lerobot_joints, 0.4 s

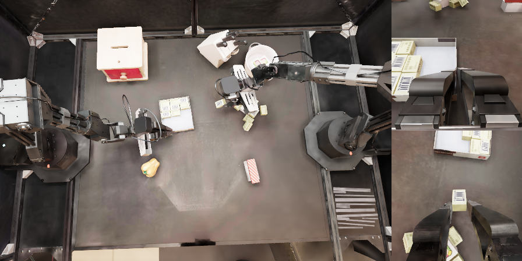R joints -31 1 38 47 31 -84, 133 -92 83, -12 58 -81, 96 27 5, 19. L joints 10 14 66 4 -53 1, 52 95 28, 9 -90 -42, -99 -11 1, 1. Camera -146 15 917, 22 -1 -98, -4 -100 0
{"right_j1.pos": -30.7, "right_j2.pos": 0.5, "right_j3.pos": 37.9, "right_j4.pos": 46.6, "right_j5.pos": 31.3, "right_j6.pos": -84.3, "right_grip.pos": 32, "left_j1.pos": 9.6, "left_j2.pos": 13.8, "left_j3.pos": 66.0, "left_j4.pos": 4.5, "left_j5.pos": -53.2, "left_j6.pos": 0.6, "left_grip.pos": 1}

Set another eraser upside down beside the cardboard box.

{"right_j1.pos": -36.0, "right_j2.pos": 12.2, "right_j3.pos": 35.0, "right_j4.pos": 76.8, "right_j5.pos": 36.9, "right_j6.pos": -121.3, "right_grip.pos": 10, "left_j1.pos": 10.1, "left_j2.pos": 13.7, "left_j3.pos": 65.9, "left_j4.pos": 4.7, "left_j5.pos": -53.0, "left_j6.pos": 0.6, "left_grip.pos": 0}
